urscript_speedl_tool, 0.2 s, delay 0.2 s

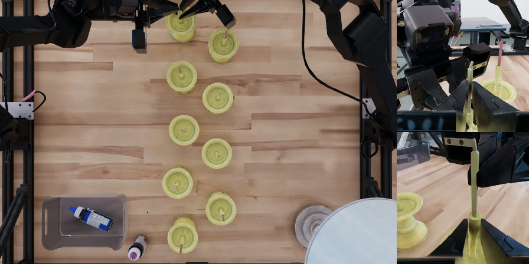R -40 742 275, -77 29 -57, -59 2 81, 9. L -54 698 271, 99 10 2, 2 4 -100, 3. Camera 852, 0 100 0, 100 0 0

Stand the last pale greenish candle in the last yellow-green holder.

speedl(in_tool([0.000, 0.000, 0.000, 0.00, 0.00, 0.00]), a=5) # right
rq_move(246) # right
speedl(in_tool([-0.010, -0.006, 0.003, 0.00, 0.00, -0.07]), a=5) # left
rq_move(255) # left
